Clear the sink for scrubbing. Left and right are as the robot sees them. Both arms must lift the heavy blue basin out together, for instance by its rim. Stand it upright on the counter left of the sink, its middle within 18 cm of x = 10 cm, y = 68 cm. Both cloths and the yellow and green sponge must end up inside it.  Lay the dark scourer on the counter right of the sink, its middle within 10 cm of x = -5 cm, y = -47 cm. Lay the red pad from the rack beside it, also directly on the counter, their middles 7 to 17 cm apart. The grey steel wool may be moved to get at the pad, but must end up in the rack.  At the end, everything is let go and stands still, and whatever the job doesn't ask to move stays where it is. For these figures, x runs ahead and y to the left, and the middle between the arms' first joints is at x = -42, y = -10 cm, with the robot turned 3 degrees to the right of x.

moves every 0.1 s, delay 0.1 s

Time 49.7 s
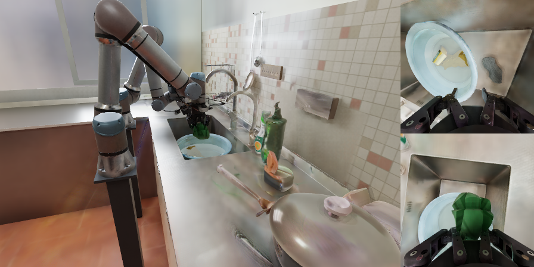C524 R494626524500600500407500462046 L492642586547586481475534590067

hold
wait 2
R504504503
R513515511500498500490
R526531523500495500490
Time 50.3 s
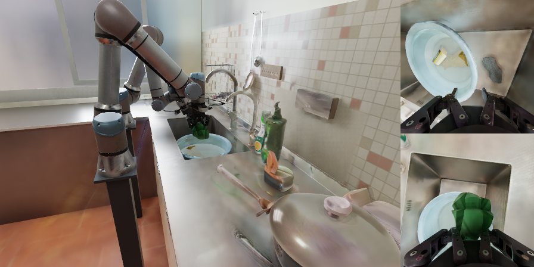C524 R494627524500600500408500462046 L492642586547586481475534590067

R539551535500491500490
R547571545500488500490
R549587550500486500490
R545596550500486500490
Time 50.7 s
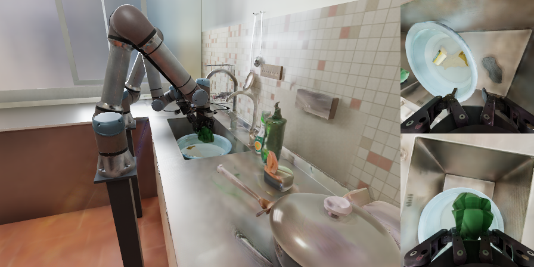C524 R504639533500600500411500455046 L492642586547586481475534590067

R537593545500487500490
R526577535500490500490
R516554523500493500490
R509532513500496500490
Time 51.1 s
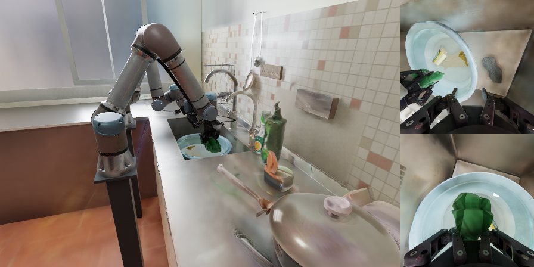C524 R512660543500600500416500446046 L492642586547586481475534590067

R505517506
R502508503
R501503501
hold
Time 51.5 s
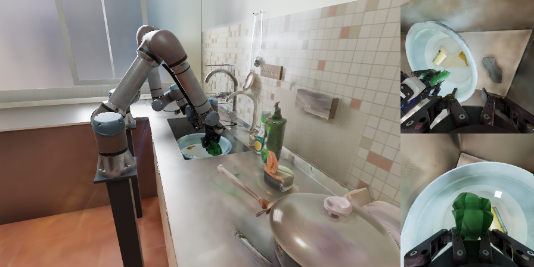C524 R513664545500600500417500445046 L492642586547586481475534590067

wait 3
R501506500
R500512500
R500518500
R500521500
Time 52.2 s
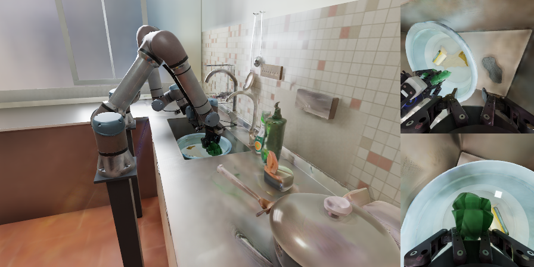C524 R513666545500600500417500445046 L492642586547586481475534590067

R500523500
R500523500
R500522500
R500517499
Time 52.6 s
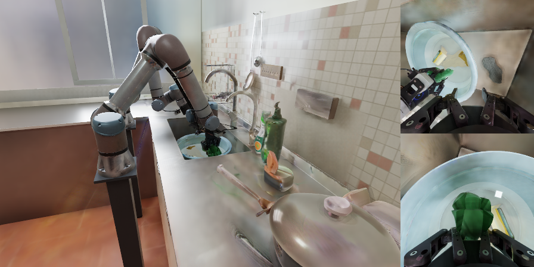C524 R513671545500600500417500445046 L492642586547586481475534590067

R500512499500500500528
R500507499500500500528
R500504500500500500528
R500502500500500500528
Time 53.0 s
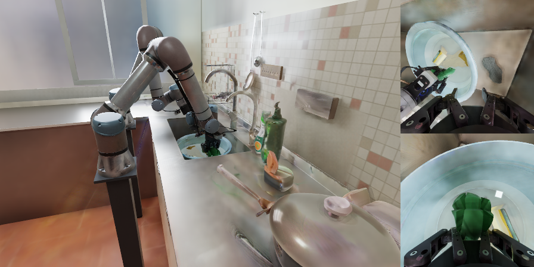C524 R513674545500600500417500444053 L492642586547586481475534590067

R500501500500500500521
R500500500500500500506
hold
hold
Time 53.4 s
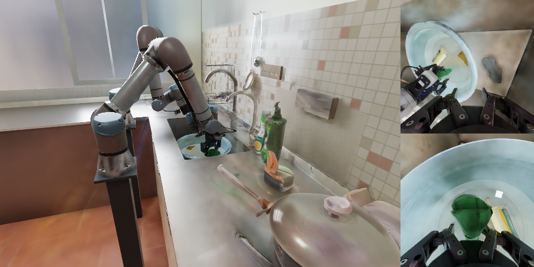C524 R513674545500600500417500444073 L492642586547586481475534590067

hold
hold
hold
hold
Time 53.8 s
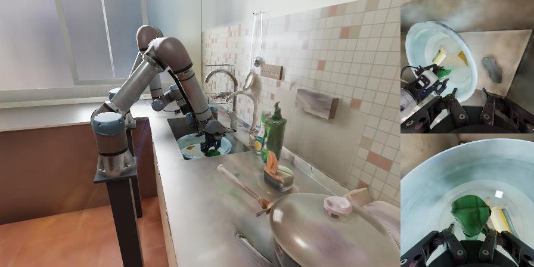C524 R513674545500600500417500444073 L492642586547586481475534590067

hold
R500494500
R500488500
R500482500
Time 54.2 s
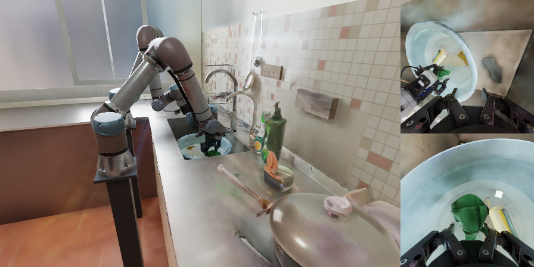C524 R513674545500600500417500444073 L492642586547586481475534590067

R500478499
R500476499
R500475499
R500477499
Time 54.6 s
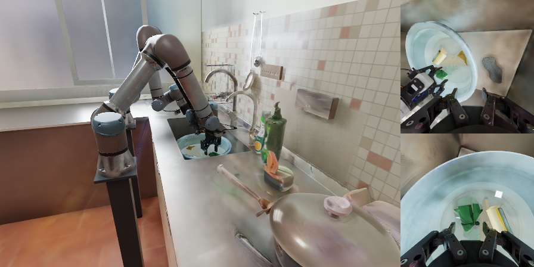C524 R513669545500600500417500444073 L492642586547586481475534590067

R500483499
R500489500
R500494500
R500497500
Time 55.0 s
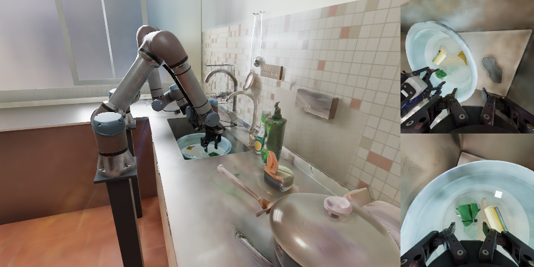C524 R513665545500600500417500444073 L492642586547586481475534590067

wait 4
R500498498500503500500
R501491493502509500500
R501480486505519501500
R501468477509529502500
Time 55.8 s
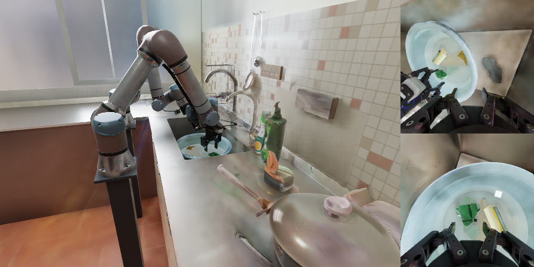C524 R513663544500600501415501448073 L492642586547586481475534590067

R500457470513540502500
R499448464515549503500
R496442459517555505500
R493440457519558506500
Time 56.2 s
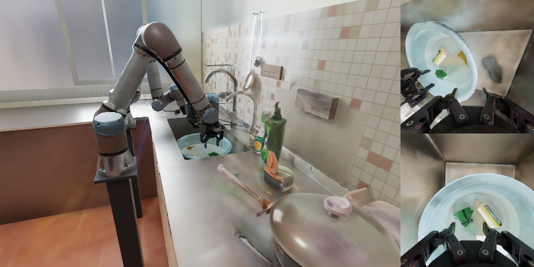C524 R514652537501599512402503480073 L492642586547586481475534590067

R490441458519559507500
R488445461519556508500
R487451466518551508500
R488460472515543507500
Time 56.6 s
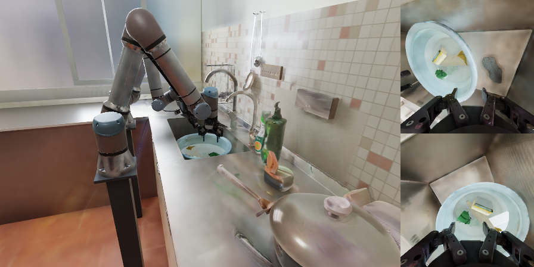C524 R511638527504596526404497528073 L492642586547586481475534590067

R490471479512532505500
R493482487508521503500
R496490492505512502500
R498495496502506501500
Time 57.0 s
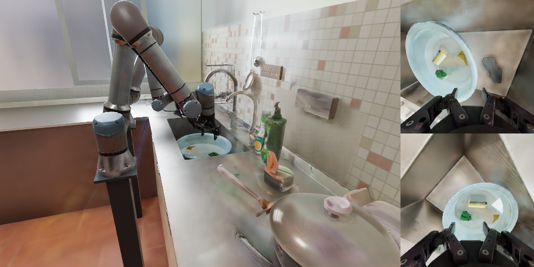C524 R509631522508594533414490550073 L492642586547586481475534590067

R499498498
hold
hold
hold
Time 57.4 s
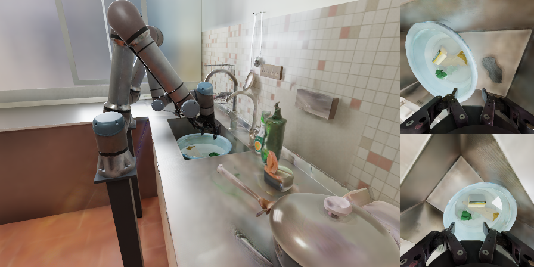C524 R509631521509594534415489552073 L492642586547586481475534590067

hold
R501502499501502500500
R504507495503509501500
R509514490505519502500
R512521483508530503500
R514525477511540504500
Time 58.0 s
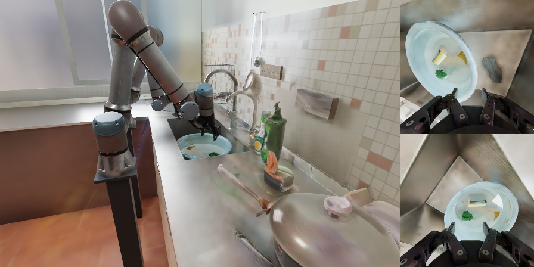C524 R510633520511593535421487560073 L492642586547586481475534590067

R514526473514546505500
R512525471515549505500
R509521471516547505500
R506516474515541505500
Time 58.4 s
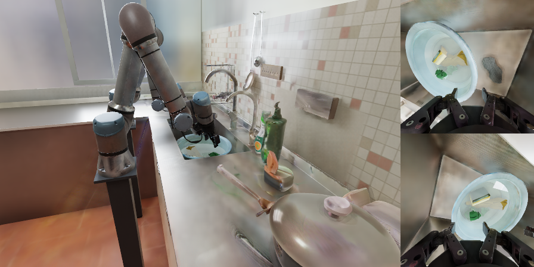C524 R513639513522589539450476583073 L492642586547586481475534590067

R503511480512532504500
R502507487508521502500
R501504493505512501500
R500502496503506501500
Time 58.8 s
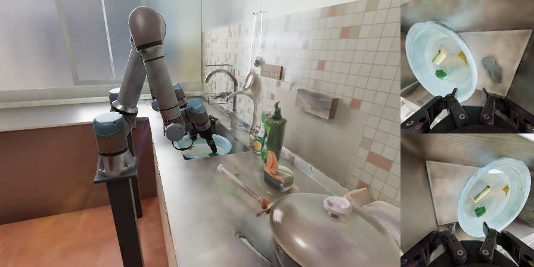C524 R514641509530586541472467590073 L492642586547586481475534590067

R500501499501503500500
hold
hold
hold
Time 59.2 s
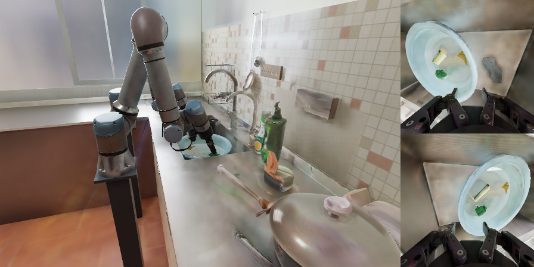C524 R514642508531586541475466591073 L492642586547586481475534590067

hold
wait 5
L502511498
L504537496
L504562493
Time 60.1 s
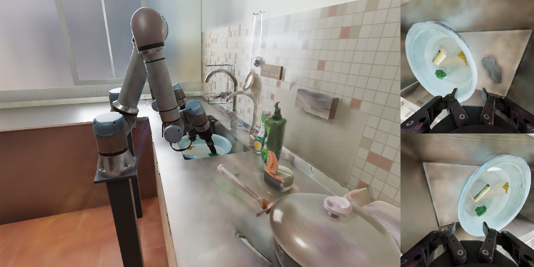C524 R514642508531586541475466591073 L492644586547586481475534590067

L502569493
L501556494
L499538496
L499521498
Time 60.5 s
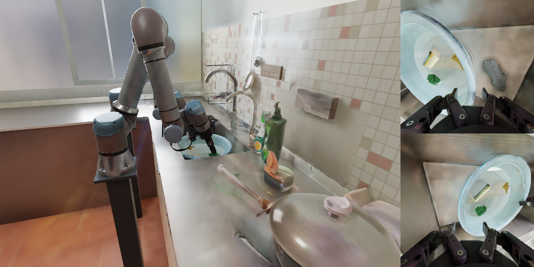C524 R514642508531586541475466591073 L493659584547586481475534590067

L500510499
L500504499
hold
hold
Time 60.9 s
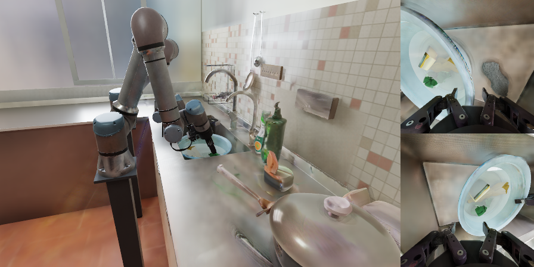C524 R514642508531586541475466591073 L493661584547586481475534590067

hold
hold
R501512500
R502537500
R501563500
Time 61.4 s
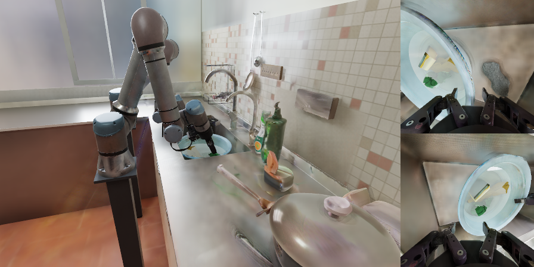C524 R514643508531586541475466591073 L493661584547586481475534590067

R499570500
R498557500
R497538500
R498522500
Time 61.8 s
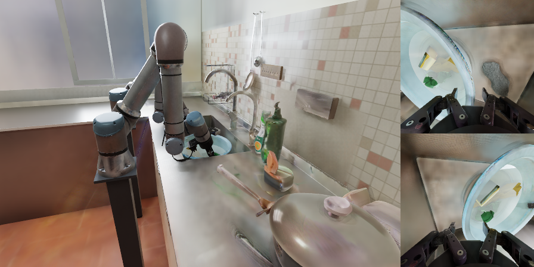C524 R514658508531586541475466591073 L493661584547586481475534590067

R499511500
R500505500
R500503500
hold
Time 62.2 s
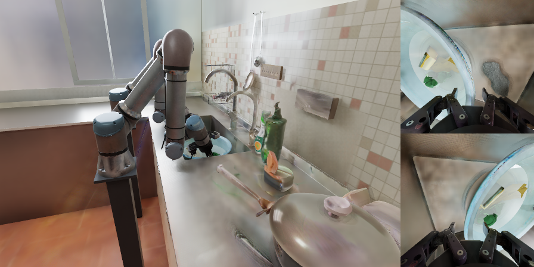C524 R514660508531586541475466591073 L493661584547586481475534590067

hold
hold
hold
R500499500500500500460 L500501500500500500460
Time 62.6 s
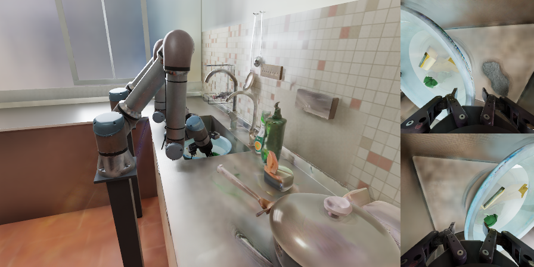C524 R514661508531586541475466591073 L493661584547586481475534590067

R500499500500500500460 L500501500500500500460
R500499500500500500460 L500501500500500500460
hold
R500499500500500500460 L500500500500500500460
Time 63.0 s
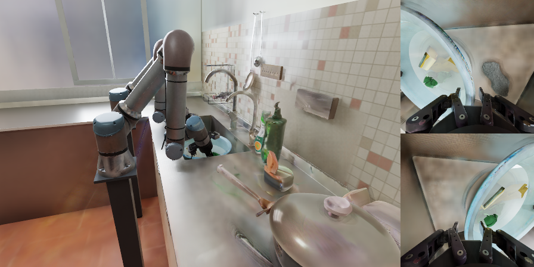C524 R514661508531586541475466591044 L493661584547586481475534590036

R500500500500500500460 L500500500500500500464
R500500500500500500466 L500500500500500499473
R499500500500500500467 L500500500500500500473
R499500500501500500476 L500500501501500500477
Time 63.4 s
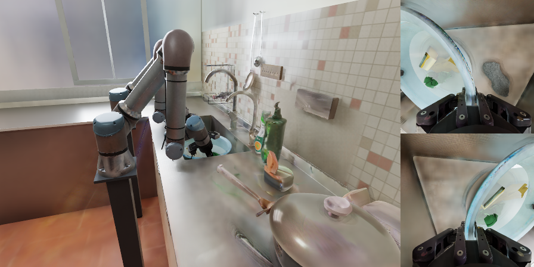C524 R514660508531586541475466591024 L493661584547586480475535590024

R499500500500500500476 L500500501501500500477
R499500500500500500476 L500500501501500500477
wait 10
R501500500
L500500500
R501499501 L501499500
hold
R501499501500500501490 L501499501
R502499501 L501499501500500501490
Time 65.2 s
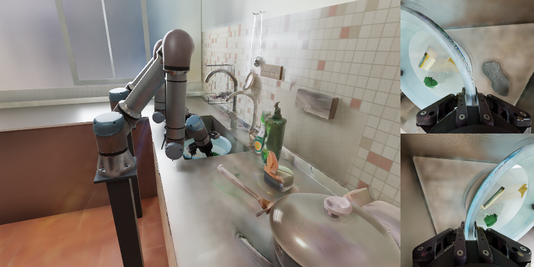C524 R514660508531586541475466591024 L493661584547586481475534591024

R502499501 L502499501
R502498501 L502498501
R502498501 L502498501
R502498501 L502498501
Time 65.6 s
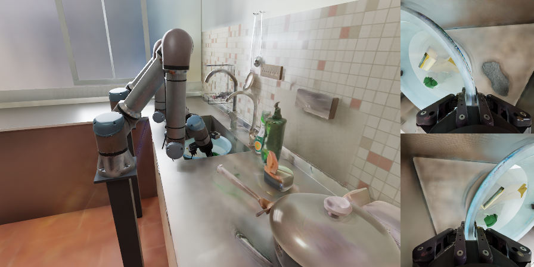C524 R514660508530586541476466591024 L493661584547586481475534591024

R502497501500500500490 L502497500499499501490
R502497500 L502497500
R501497500500500501490 L502496500
R501497500 L502495500
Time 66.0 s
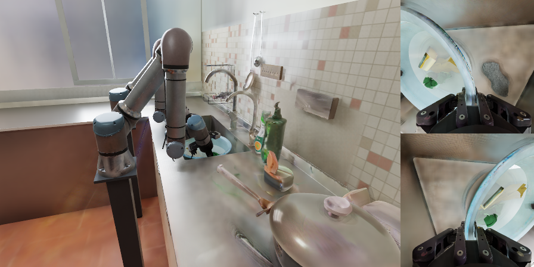C524 R514660508529587541476466591024 L493661584546587480474534590024

R501496500499500502490 L502494500499500501490
R501496500 L502493500
R501496500 L502494500
R501497499 L503494500
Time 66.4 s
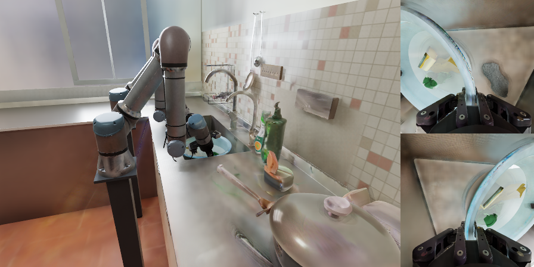C524 R514659509528587540476466591024 L492661584544587480474534590024

R501498499 L503495500
L503496500
L503496500
L503496500
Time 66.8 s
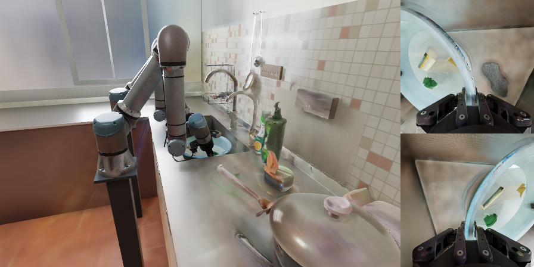C524 R514659509527587540477466591024 L492660584544588480474534590024

L503497500
L503497500
L503497500
L503498500
L503498500
L503498500
L503498500
L503498499
L502498499
L502498500
L502498500
L503498500
R501498499500500501490 L502496499500500501490
R501497499 L502495499
R500495499499500503490 L502493499499500503490
R500494499499500504490 L501493499499500504490
R500492499499500504490 L501491499498500504490
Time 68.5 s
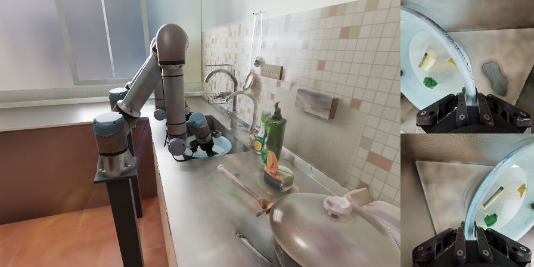C524 R514658508526588540477466591024 L492659584542588479473534590024

R500491499498500505490 L501491499498500505490
R499491499498500505490 L501490499498500505490
R499491499498500505490 L500490499498500505490
R499491499498500506490 L500489499499500505490
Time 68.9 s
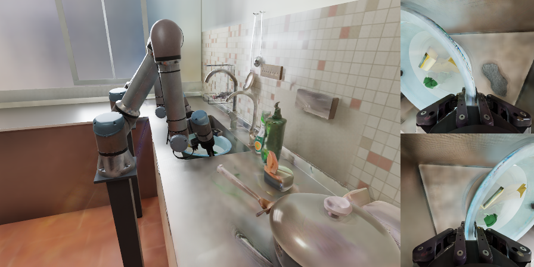C524 R513656508522590538479466592024 L492657584538590478472534590024

R499491499498500506490 L500489499499500505490
R499491499498500506490 L500489499498500505490
R499491500498500506490 L499490499498500506490
R498491500498500506490 L499490499498500506490
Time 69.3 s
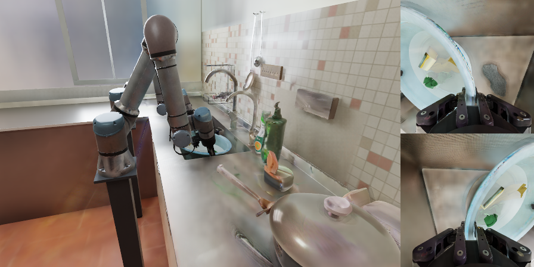C524 R513654508518591537480466592024 L492654584534591477470534589024

R498491500498500506490 L499490499498500506490
R498489499499500505490 L498489499499500505490
R497488499499500503490 L498488499499500503490
R497485499 L498485499
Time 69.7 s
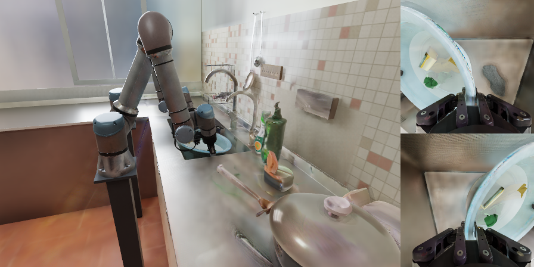C524 R513651508514592536482467593024 L492652583530592476469533589024

R497482500 L498482499
R498479500 L498479500
R498481500 L498481500
R498480500501500500490 L498480500
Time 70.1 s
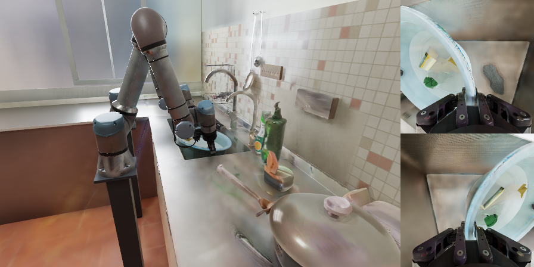C524 R513647508513593536482467593024 L492647583530592476469533589024

R498479500501500499490 L498479499500500499490
R499478500501500498490 L498478499501500498490
R499477500501500497490 L498477499501500497490
R498482500 L498482499
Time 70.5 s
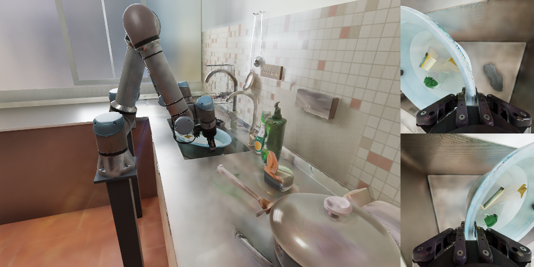C524 R513641508514592536482467592024 L492642584531592476469534589024

R499481500502500495490 L499482499501500496490
R499481500502500494490 L499482499502500494490
R500480500503499492490 L500481500502500492490
R501478501503499490490 L501479500503499490490
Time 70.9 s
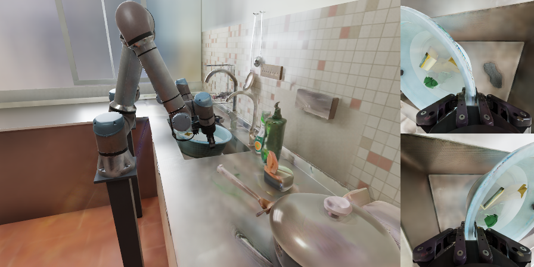C524 R512637508518591537480467592024 L492637584535591477470534589024

R502477501504499489490 L501478500503500489490
R502479501503500490490 L502479500503500490490
R499482506503500492490 L499482505503500492490
R497485510502500494490 L496485510502500494490
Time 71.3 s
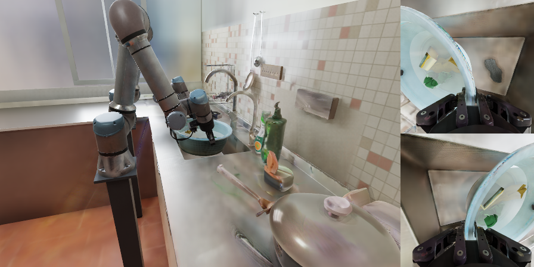C524 R513631508526588539477466591024 L492632584542588479473534590024

R494488515502500495490 L494488514501500496490
R492489519501500496490 L492490518501500497490
R492490520501500497490 L491491520
R491490521 L491491520501500497490
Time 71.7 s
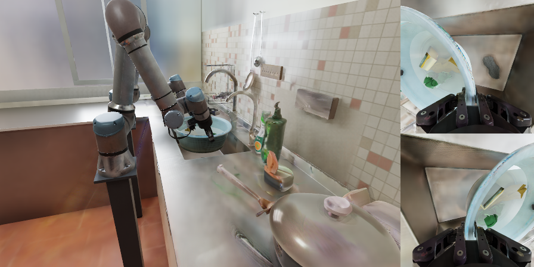C524 R512628512529587540476466591024 L491629587546587480474534590024

R491491520501500498490 L491492519
R491490519 L490491519
R490489519 L490490518
R490488518 L489489518
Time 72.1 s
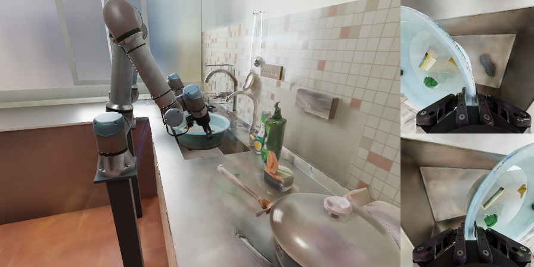C524 R510626516530586541475466591024 L489626592547586481475534591024

R489488518 L489489517
R489488518 L488488517
R489488518 L488488517
R489488518 L488488517
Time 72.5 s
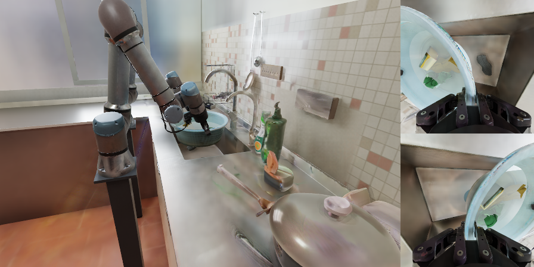C524 R507623521531586541475466591024 L486623597548586481475534591024

R490488518 L489488516
R490485515 L489486514
R491483512 L490483511
R492481510 L491481509
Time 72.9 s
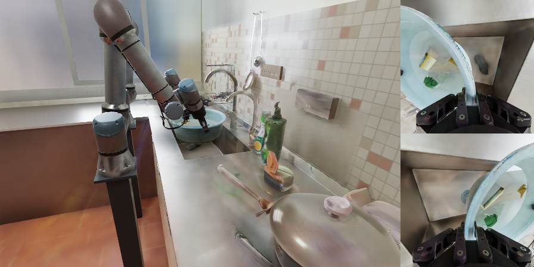C524 R505619525531586541475466591024 L484620600548586481475534591024

R492479508 L491480507
R493478507 L492479506
R493478507 L493479506
R491479505 L491479504
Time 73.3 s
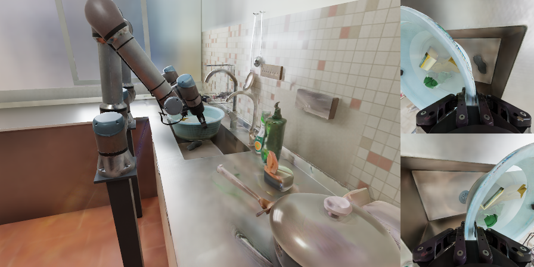C524 R503615527530586541475466591024 L482615602548586481475534591024

R490479504 L489480503
R488480503 L487480502
R487480502 L486480501
R486480502 L485481501
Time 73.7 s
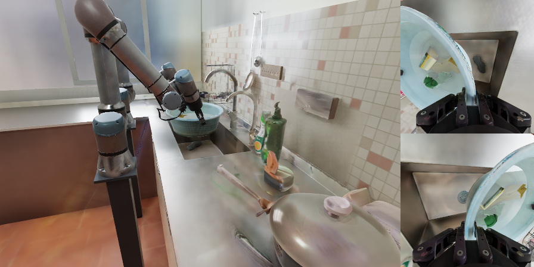C524 R500609527531586541475466591024 L479610603548586481475534591024

R486481502 L485482501
R484485504 L483486503
R482489507 L482489506
R480492509 L480493508
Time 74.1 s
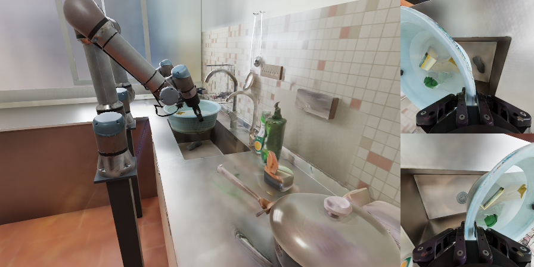C524 R497605528531586541475466591024 L476605604548586481475534591024

R479494511 L479495510
R482496510 L482497508
R482497510 L482497509
R482497510 L482497509
